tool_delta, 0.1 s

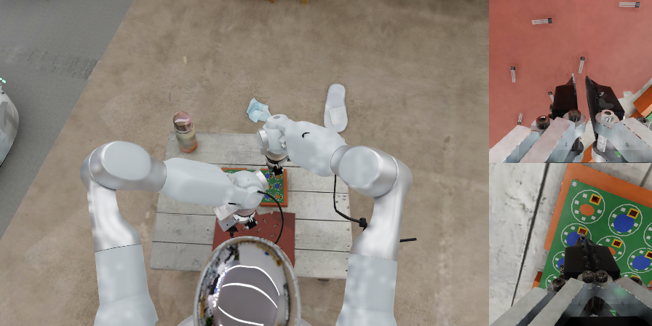R 84 1241 609, -2 100 8, 31 8 -95, 3. L -5 1256 430, 1 100 1, -52 0 85, 10. Camera 1602, -1 89 46, 100 1 0

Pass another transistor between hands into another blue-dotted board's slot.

R497502501500499500497 L500502501500500499499
